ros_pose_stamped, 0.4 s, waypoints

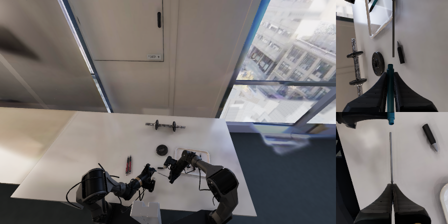R 191 -48 69, -25 41 -87, 87 -30 -39, 1. L 226 70 71, 71 -45 -53, -51 18 -84, 9. Camera -100 -42 952, 71 4 -71, 6 -100 1
right_pose: {position: {x: 0.1908, y: -0.0483, z: 0.0687}, orientation: {x: -0.806, y: -0.536, z: -0.011, w: 0.250}}
right_gripper: {position: 0.0008}
left_pose: {position: {x: 0.2262, y: 0.0701, z: 0.0712}, orientation: {x: -0.469, y: 0.740, z: -0.437, w: 0.205}}
left_gripper: {position: 0.0091}

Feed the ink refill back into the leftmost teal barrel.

right_pose: {position: {x: 0.1930, y: -0.0503, z: 0.0688}, orientation: {x: -0.805, y: -0.537, z: -0.013, w: 0.251}}
right_gripper: {position: 0.0000}
left_pose: {position: {x: 0.2252, y: 0.0651, z: 0.0713}, orientation: {x: -0.469, y: 0.740, z: -0.437, w: 0.205}}
left_gripper: {position: 0.0000}
